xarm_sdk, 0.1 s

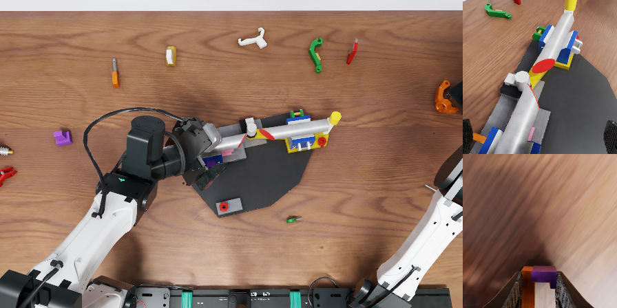R 469 -568 25, 21 -30 -93, -83 -55 0, 24. L 315 54 151, 45 -74 -50, -85 -52 0, 92. Camera 41 24 908, 32 0 -95, 0 -100 0
right.set_servo_cartesian([469.0, -567.5, 24.9, -179.7, -21.6, -56.4])
right.set_gripper_position(216)
left.set_servo_cartesian([315.4, 54.4, 151.3, -180.0, -60.0, -58.7])
left.set_gripper_position(823)

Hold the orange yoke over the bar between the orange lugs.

right.set_servo_cartesian([469.0, -567.6, 24.9, -179.8, -21.6, -56.3])
right.set_gripper_position(0)
left.set_servo_cartesian([315.3, 54.4, 151.4, -179.9, -60.0, -58.9])
left.set_gripper_position(832)
